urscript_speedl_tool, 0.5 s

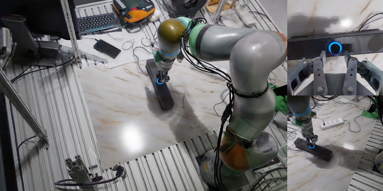R 198 1228 754, 0 100 1, -22 0 98, 48. Camera 1330, 7 89 46, 100 -8 0

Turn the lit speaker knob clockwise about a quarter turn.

speedl(in_tool([0.001, 0.003, 0.013, -0.01, -0.01, -0.13]), a=5)
rq_move(114)
